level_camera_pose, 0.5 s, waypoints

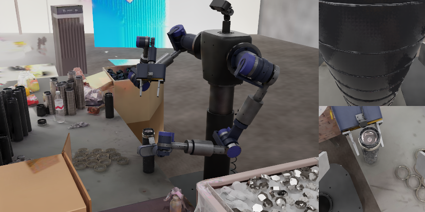R -53 574 1758, -6 79 -62, -100 -1 9, 83. L -55 833 1645, -24 37 90, 97 -2 26, 88. Camera 974, 0 34 94, 100 0 0
R487644689494579438400499509083 L486708661476537590597498526088

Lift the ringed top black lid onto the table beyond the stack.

R485671666499578437400501502084 L486708661476537590597498526087
